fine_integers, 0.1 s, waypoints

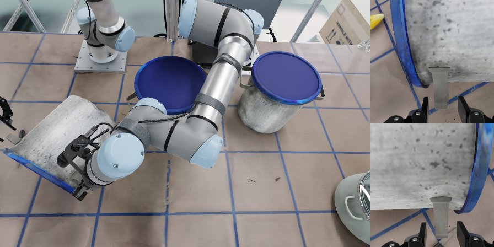R 574 -505 215, 14 15 -98, 88 -47 5, 41. L 710 -242 180, -7 -51 -86, -88 44 -19, 40. Camera 867 4 795, -49 6 -87, 2 100 6
57433,-50516,21492,-26284,-15806,-3088,4062,70998,-24193,17951,13790,-23695,5995,4042

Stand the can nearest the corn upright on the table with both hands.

57625,-50415,20137,-26353,-15681,-3095,4030,70874,-25153,16673,13805,-23713,5984,3970
